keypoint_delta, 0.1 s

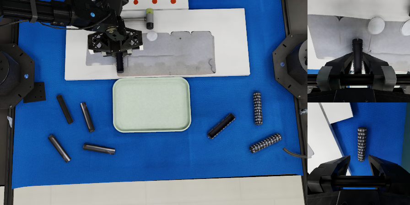R 188 861 534, 0 100 0, 21 0 98, 42. L -107 885 321, 0 100 -2, 100 0 8, 18. Camera 925, 0 98 19, 100 0 0

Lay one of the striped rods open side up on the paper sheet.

R505509500503499492506501501 L496505503480501499509500500
